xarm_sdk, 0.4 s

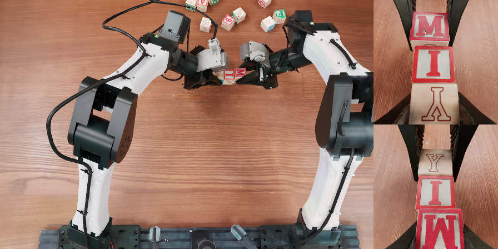R 418 -114 75, -2 79 -62, 100 -1 -5, 29. L 414 -51 70, -5 -78 -63, -100 1 7, 29. Camera 28 30 877, 30 0 -95, 0 -100 0
right.set_servo_cartesian([418.1, -114.2, 74.5, -175.6, -51.7, 86.1])
right.set_gripper_position(272)
left.set_servo_cartesian([413.9, -51.2, 69.7, 174.1, -50.8, -85.8])
left.set_gripper_position(273)

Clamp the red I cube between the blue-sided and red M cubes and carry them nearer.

right.set_servo_cartesian([354.1, -108.4, 86.1, -177.9, -52.6, 88.4])
right.set_gripper_position(166)
left.set_servo_cartesian([356.4, -62.6, 90.1, 179.0, -52.1, -90.6])
left.set_gripper_position(169)
